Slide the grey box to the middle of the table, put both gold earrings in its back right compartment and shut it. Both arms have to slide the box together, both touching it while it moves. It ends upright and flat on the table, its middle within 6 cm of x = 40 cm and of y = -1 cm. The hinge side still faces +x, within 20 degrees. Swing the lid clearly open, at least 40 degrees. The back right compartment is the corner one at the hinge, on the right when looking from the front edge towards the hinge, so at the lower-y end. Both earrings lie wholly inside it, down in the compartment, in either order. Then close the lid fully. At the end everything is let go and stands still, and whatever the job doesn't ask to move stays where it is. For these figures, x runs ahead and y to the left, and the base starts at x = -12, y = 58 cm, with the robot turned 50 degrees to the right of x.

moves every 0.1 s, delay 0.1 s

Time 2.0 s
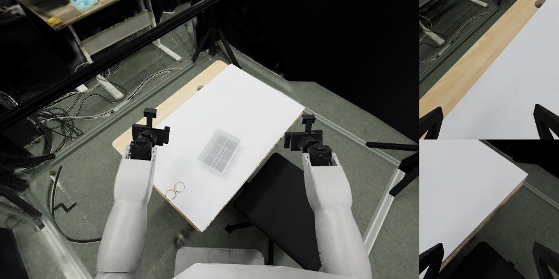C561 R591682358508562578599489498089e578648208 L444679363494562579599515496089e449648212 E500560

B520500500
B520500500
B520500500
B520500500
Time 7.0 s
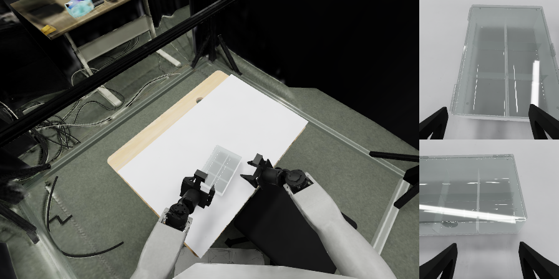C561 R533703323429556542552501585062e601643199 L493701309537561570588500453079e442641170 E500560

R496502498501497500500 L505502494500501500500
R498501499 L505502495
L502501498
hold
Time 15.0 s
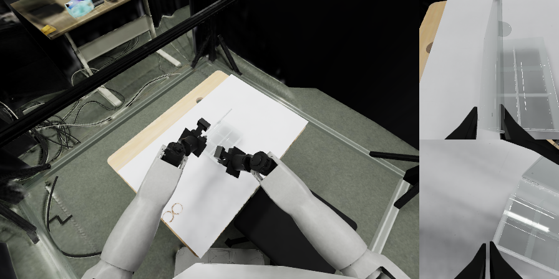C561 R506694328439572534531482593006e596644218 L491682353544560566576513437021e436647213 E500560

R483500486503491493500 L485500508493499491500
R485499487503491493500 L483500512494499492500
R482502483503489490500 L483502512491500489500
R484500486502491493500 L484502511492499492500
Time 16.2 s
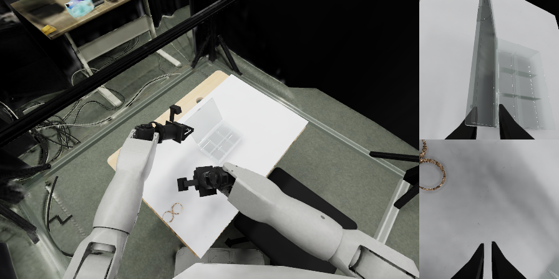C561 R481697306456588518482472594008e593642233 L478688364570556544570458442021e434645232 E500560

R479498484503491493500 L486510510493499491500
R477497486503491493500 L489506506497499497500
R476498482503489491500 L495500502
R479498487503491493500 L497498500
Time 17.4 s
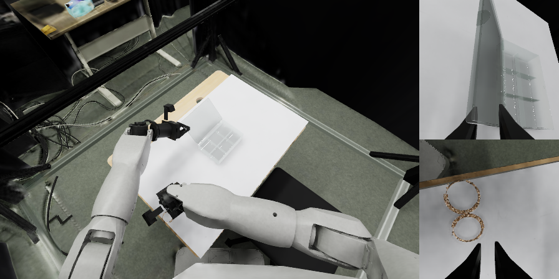C561 R461702289481597512438479576016e574639249 L475691366575552541566448446021e433643237 E500560

R501509503501495496500 L498501500
R502508502501496497500e495500501
R500507502502496497500e495500500
R500508500501496497500
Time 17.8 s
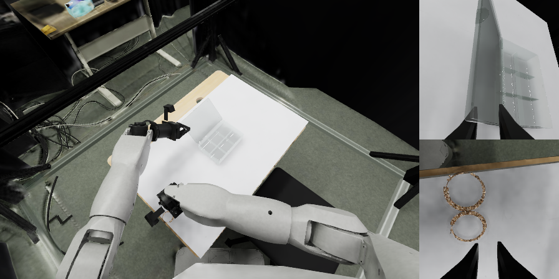C561 R462705290485598512433481572019e573639251 L475691366575553541566448446021e432643237 E500560

R500508499501496497500
R501505501501497498500
R500501503
R501500502
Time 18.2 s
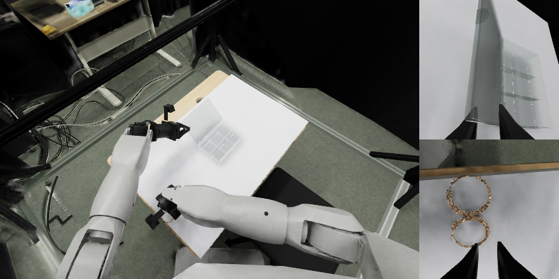C561 R462707289487598512430482570019e571639251 L474691366574553541567448446021e432643237 E500560

hold
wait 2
R500507502
R499512502
R499509501
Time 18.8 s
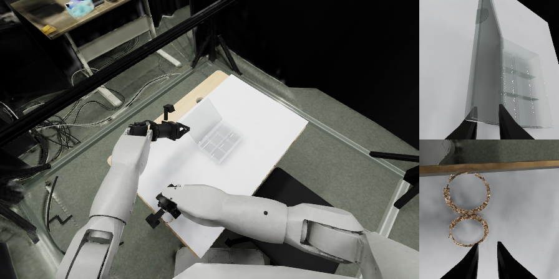C561 R462709291488598513430482569019e571639251 L474691366574553541567448446021e432643237 E500560

R499507499
R498508499
R498507498
R499505498
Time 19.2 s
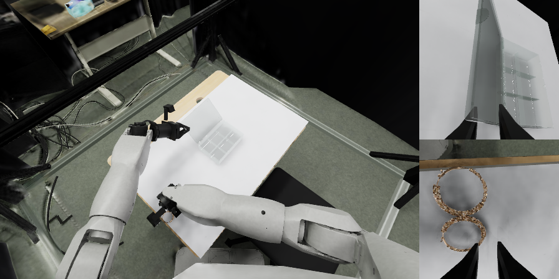C561 R462712291488598513430482569019e570639251 L474691366574553541567448446021e432643237 E500560

R499504498
R499506498
R499507498
R499507497
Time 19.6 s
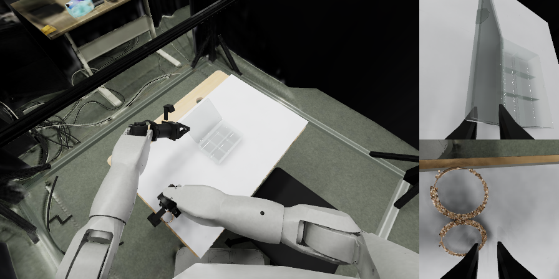C561 R462713292488598513430482569019e569639251 L474691366574553541567448446021e432643237 E500560

R499507497
R499505497
R500505497
R501505497
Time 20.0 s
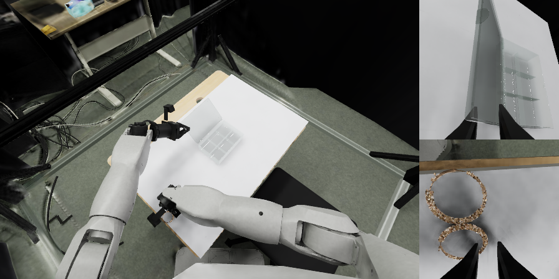C561 R461714292488598514430482569019e569639250 L474691366574553541567448446021e432643237 E500560

R501505497
R501505497
R502505497
R501504497
R501504496
R501503496
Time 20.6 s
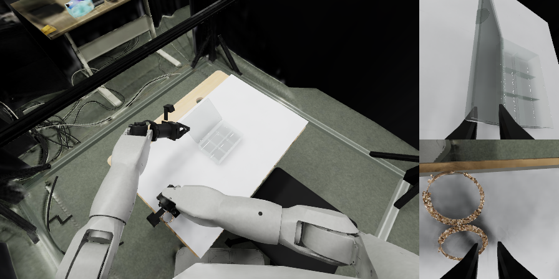C561 R461714292487598514430481569019e568639250 L474691366574553541567448446021e432643237 E500560

R501503496
R501503496
R501502497
R501502497
R501502497
R501502497
hold
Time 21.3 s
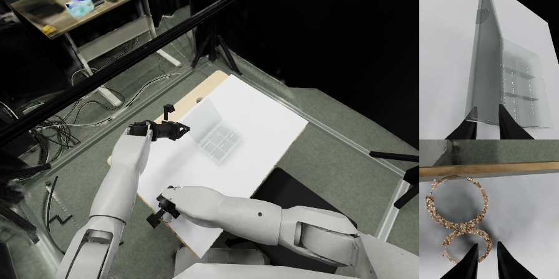C561 R461715291487598513430482569019e568639250 L474691366574553541567448446021e432643237 E500560

hold
R500501499
R499502499
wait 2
R501502500
R502503500
R502503500
R501502500
R501502500
R501502500
R501502499
R500502500
hold
R501502500
R501502500
R499502500500500500490
R498501500500500500490
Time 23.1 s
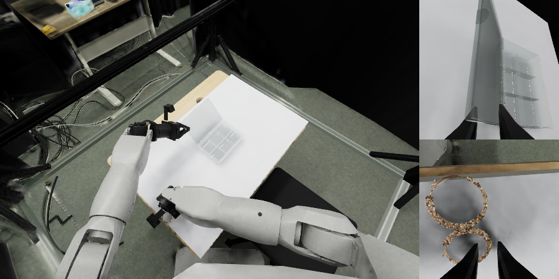C561 R461715291488598512430482569016e568639250 L474691366574553541567448446021e432643237 E500560

R498502501500500500491
R498503503
R498503503502500501492
R497502504502500501494
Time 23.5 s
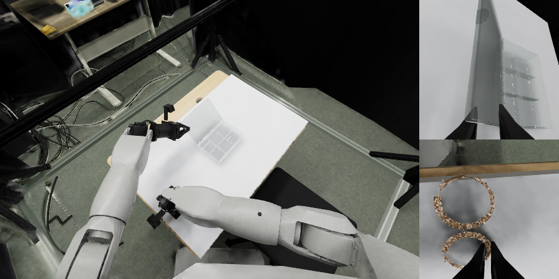C561 R461715290489599511430485569005e568639250 L474691366574553541567448446021e432643237 E500560

R498502504502500501495
R498502504502500501495
R498502504502500501495
R498500504
R498498504
R498490504
R498481504
R498465504
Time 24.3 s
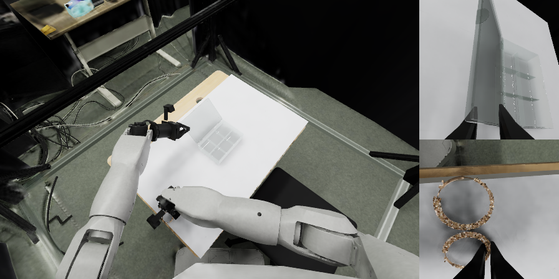C561 R461714289489599511429484569005e569639251 L474691366574553541567448446021e432643237 E500560

R498452506502500502495
R503451521504500504495
R513457534505500504495
R521475540504500502495
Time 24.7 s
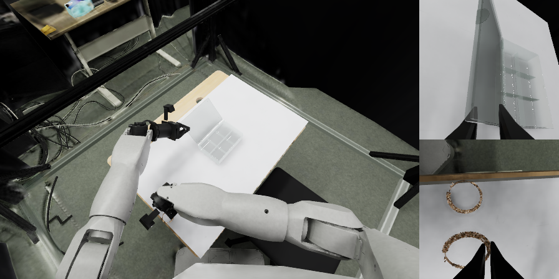C561 R460697292484598513429480568005e573637254 L474691366574553541567448446021e432643237 E500560

R523489540503500502495
R521495539503500502495
R520495538503500502495
R520496538503500502495
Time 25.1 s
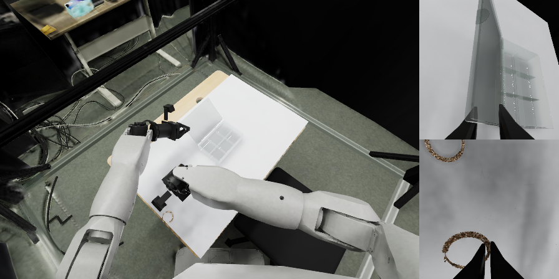C561 R469695304482597515429476566005e580634258 L474691366574553541567448446021e432643237 E500560

R520495540503500502495
R513495528503500501495
R513495527503500501495
R514494531503499503495
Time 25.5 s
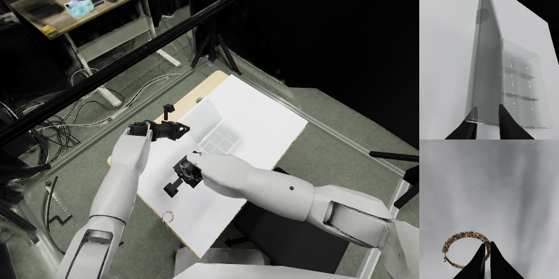C561 R476695315480596518429473565005e585632260 L474691366574553541567448446021e432643237 E500560

R519495538503500503495
R514494528503501501495
R517495529503501500495
R515494532503499502495
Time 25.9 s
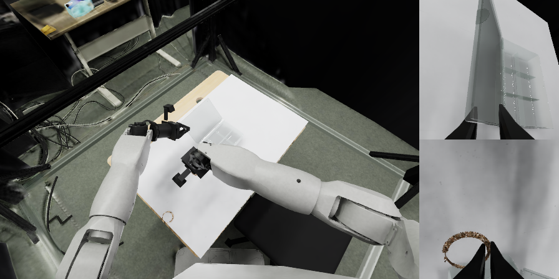C561 R482696325478595520429470564005e588630262 L474691366574553541567448446021e432643237 E500560

R518495537503499503495
R512492529503501502495
R515493529
R516494532502500502495
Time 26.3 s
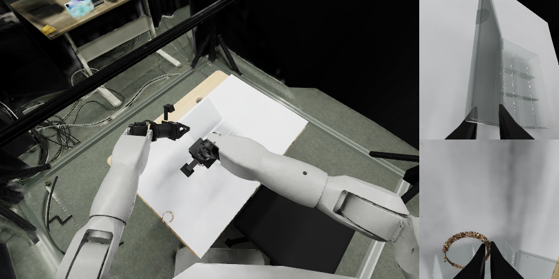C561 R488695335475594521430467563005e591628264 L474691366574553541567448446021e432643237 E500560

R519495537503499502495
R513492528503500501495
R515493529503501501495
R514494532503500503495
